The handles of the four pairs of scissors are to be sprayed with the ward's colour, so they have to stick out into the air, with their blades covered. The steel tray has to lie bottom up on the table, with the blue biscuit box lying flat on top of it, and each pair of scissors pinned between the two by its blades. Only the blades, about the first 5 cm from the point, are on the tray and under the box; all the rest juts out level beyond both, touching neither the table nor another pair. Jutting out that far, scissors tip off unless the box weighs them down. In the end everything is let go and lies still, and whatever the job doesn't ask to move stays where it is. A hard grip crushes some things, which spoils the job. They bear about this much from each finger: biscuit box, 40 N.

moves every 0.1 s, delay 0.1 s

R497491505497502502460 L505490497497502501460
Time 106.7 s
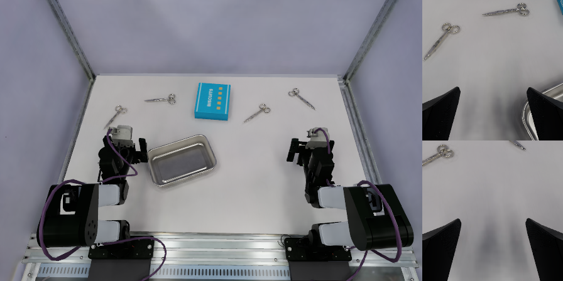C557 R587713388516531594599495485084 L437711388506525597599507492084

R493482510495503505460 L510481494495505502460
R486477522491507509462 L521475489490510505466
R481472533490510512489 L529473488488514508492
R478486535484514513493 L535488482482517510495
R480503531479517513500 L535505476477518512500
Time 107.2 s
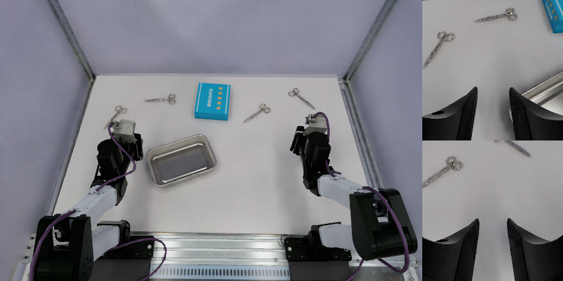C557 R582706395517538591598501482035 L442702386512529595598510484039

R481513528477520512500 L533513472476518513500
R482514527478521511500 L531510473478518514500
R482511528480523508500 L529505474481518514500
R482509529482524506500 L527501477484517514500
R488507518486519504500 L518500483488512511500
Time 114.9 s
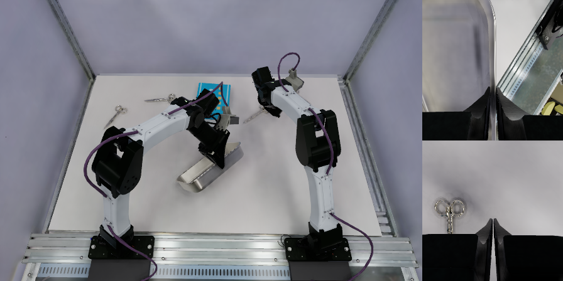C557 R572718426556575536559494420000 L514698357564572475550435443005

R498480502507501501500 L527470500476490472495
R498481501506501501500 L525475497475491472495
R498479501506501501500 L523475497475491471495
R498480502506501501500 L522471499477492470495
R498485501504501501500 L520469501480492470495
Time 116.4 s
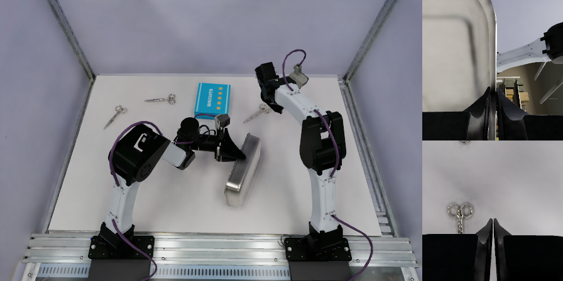C557 R572712427555573540558502418000 L529691364599498486498400497006

R501505499 L502504495495498494495
R500505499 L501504495495499497495
R500504499 L500504494496499499495
R500502499 L500504494497500500495
L500504494497500500495
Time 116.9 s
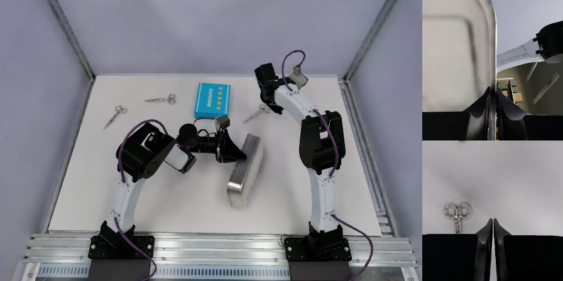C557 R573713427556573539558500418000 L530691364599492488492400499006

R500498501 L500504495497500500495
R500498501 L500504495497500501495
R500498501 L500504496
R500498501 L500504497
R500498501 L500504498
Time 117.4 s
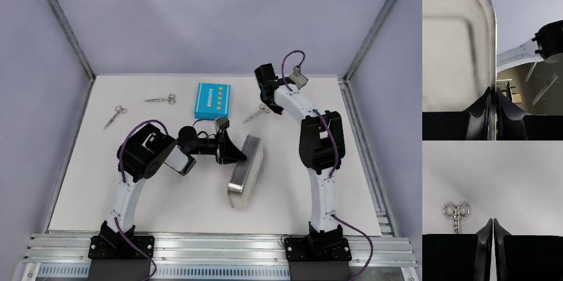C557 R573713427556573539558500418000 L530691363599491490491400500006

R500498501 L500504498498501502495
R500498501 L500504499
R500498501 L500504499
R500498501 L500504499
R500498501 L500503499
R500498501 L500503499
R500498501 L500503499
R500498501 L500503499
R500498501 L500503499
R500498501 L500503499
R500498501 L500503499
R500498501 L500502499
L500502499
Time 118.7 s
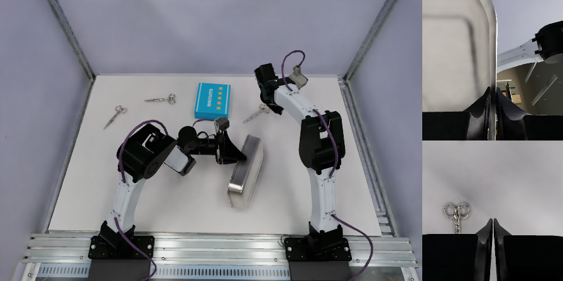C557 R573713427556573539558500418000 L530691363599491490491400500006

L500502499
L500502499
R492503505500499500535 L489502503501501502514
R484506509499497499535 L478503507503502505507
R473515515498495499529 L467504509506504508519
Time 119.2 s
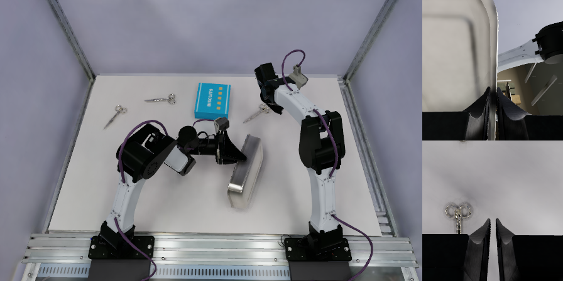C557 R572712428555573540558501418019 L530692363599493490493400502012

R466528515495493498500 L459501510512506509509
R473530507494494497500 L467499508513505506509
R475532506493494497500 L472491511517504505516
R476530508493494497500 L475487515520504506515
R480523510495495498500 L480483515521503504510
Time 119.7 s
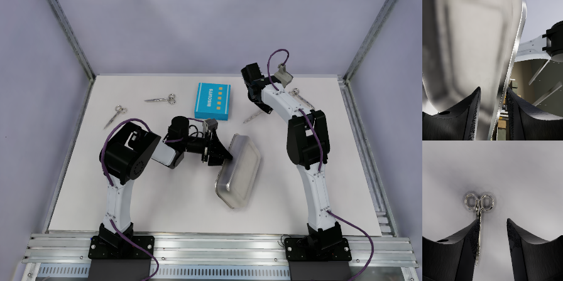C557 R561718435553573543563500422034 L519698365598509485511401507035

R481529506494495497500 L480482522524502504516
R484535500493495497500 L479486526526500506516
R489535500494496498500 L481500526525500510531
R493535498495497498500 L483510526525499513521
R496530497496497499500 L488520524525500514514
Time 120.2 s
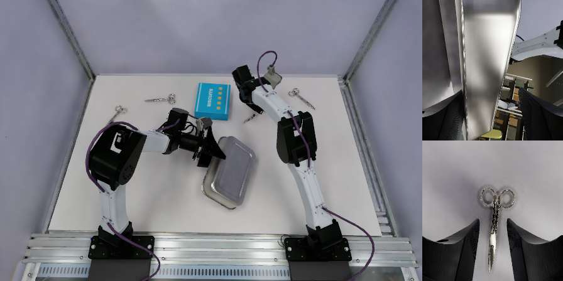C557 R555726439552574543566498425034 L512703366595527482527404500069

R496525498498498499500 L492527522525501515500
R497525496497498499500 L496525525526501514500
R497527493495498499500 L499524529526500514500
R498525492495498499500 L502519530526500512500
R498524492495498499500 L506514531526500510500
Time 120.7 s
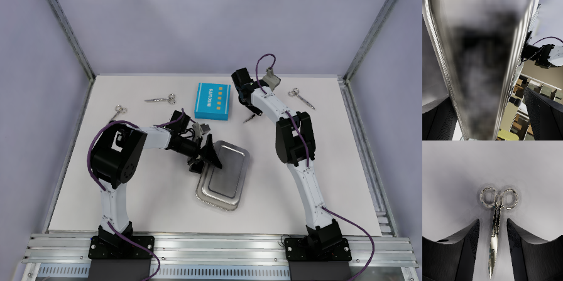C557 R555729440552573544566498425034 L508716363585550483549414490076

R498522493496498499500 L504504535524500506500
R497520494496498499500 L501496539522500502500
R497520494496498499500 L497490543521499499500
R497519493496498499500 L494489545520499499500
R498518493496498499500 L490488546520499499500
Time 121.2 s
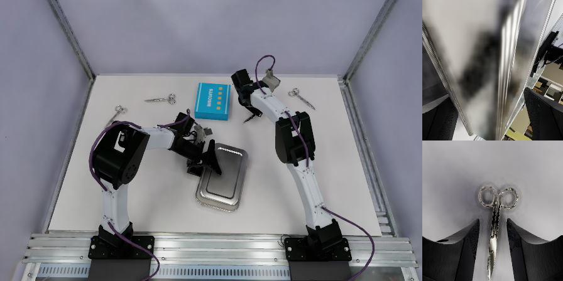C557 R555731439552574543566497425034 L507722362577562484559421481076

R498514495497498500500 L485488549520498499500
R498507498 L481483551519498498500
R498508497 L479479551518499496500
R499508497497500502500 L479470550518499495500
R499508496497500502500 L478464548517500495500
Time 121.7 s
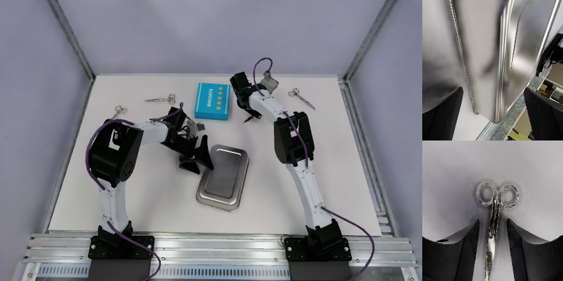C557 R554732439553573543567495426034 L499721367575565486562424480076

R499507496497500502500 L485453540516500494500
R499507496497500502500 L491443536516501494500
R500507496497500502500 L498447531516501493500
R500507496497500501500 L498443535519501493500
R500507496497500501500 L496443541522501492500
